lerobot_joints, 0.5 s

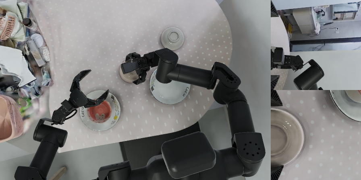R joints -57 -13 75 -81 -10 47 53, 435 118 22, -8 45 -89, 99 13 -2, 107. L joints 1 90 -39 -109 68 -41 -32, 406 231 287, 50 -87 -2, -87 -50 -4, 108. Camera 280 118 1540, 4 -1 -100, -21 -98 0
{"right_j1.pos": -57.0, "right_j2.pos": -13.1, "right_j3.pos": 75.5, "right_j4.pos": -81.3, "right_j5.pos": -10.1, "right_j6.pos": 47.4, "right_j7.pos": 52.6, "right_grip.pos": 99, "left_j1.pos": 0.8, "left_j2.pos": 90.4, "left_j3.pos": -39.2, "left_j4.pos": -109.1, "left_j5.pos": 68.1, "left_j6.pos": -41.3, "left_j7.pos": -32.2, "left_grip.pos": 100}

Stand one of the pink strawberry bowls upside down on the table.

{"right_j1.pos": -56.9, "right_j2.pos": -13.1, "right_j3.pos": 75.5, "right_j4.pos": -81.2, "right_j5.pos": -9.9, "right_j6.pos": 47.3, "right_j7.pos": 52.5, "right_grip.pos": 100, "left_j1.pos": 0.8, "left_j2.pos": 90.5, "left_j3.pos": -39.2, "left_j4.pos": -109.2, "left_j5.pos": 68.3, "left_j6.pos": -41.3, "left_j7.pos": -32.2, "left_grip.pos": 100}
